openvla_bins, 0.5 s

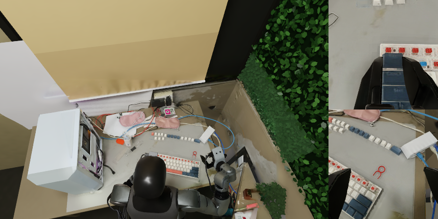R 239 237 971, -32 -31 90, 93 -27 23, 82. L -58 295 1107, 15 -29 95, 98 17 -10, 22. Camera 1145, 1 -52 -85

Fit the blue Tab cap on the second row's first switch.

128 128 128 128 128 128 255 128 132 133 128 128 128 0
